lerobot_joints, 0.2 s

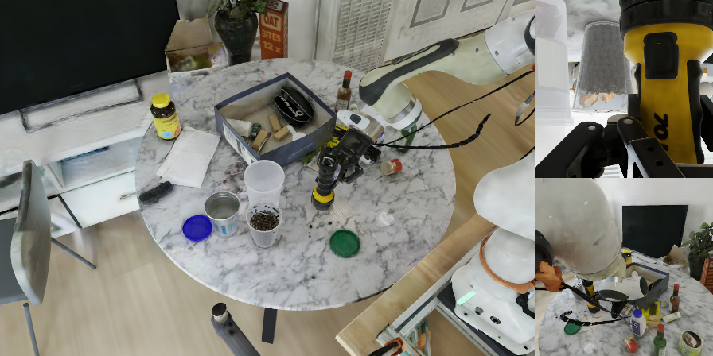R joints -67 52 51 -127 20 130 -135, 454 82 130, -14 87 -47, -99 -16 1, 43. Camera -15 657 1091, 48 -38 -79, -62 -79 0
{"j1.pos": -67.0, "j2.pos": 52.1, "j3.pos": 51.3, "j4.pos": -126.8, "j5.pos": 19.8, "j6.pos": 129.7, "j7.pos": -134.8, "grip.pos": 49}

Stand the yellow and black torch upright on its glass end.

{"j1.pos": -66.6, "j2.pos": 52.3, "j3.pos": 50.7, "j4.pos": -126.6, "j5.pos": 19.2, "j6.pos": 129.8, "j7.pos": -135.2, "grip.pos": 4}
